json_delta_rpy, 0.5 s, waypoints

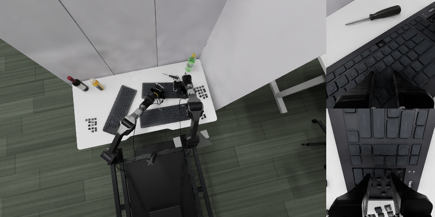R 428 -349 37, -4 0 -100, 98 -18 -4, 30. L 457 -166 25, 47 -48 -75, -72 -70 0, 31. Camera 49 -102 1230, 20 -4 -98, -19 -98 0

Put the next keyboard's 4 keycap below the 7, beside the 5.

{"right": {"position": {"x": -0.6, "y": -0.4, "z": -12.6}, "rotation": {"roll": 0.1, "pitch": -0.3, "yaw": 0.1}, "grip": 0.32}, "left": {"position": {"x": -2.3, "y": 3.3, "z": -9.0}, "rotation": {"roll": 1.2, "pitch": 0.9, "yaw": 0.0}}}
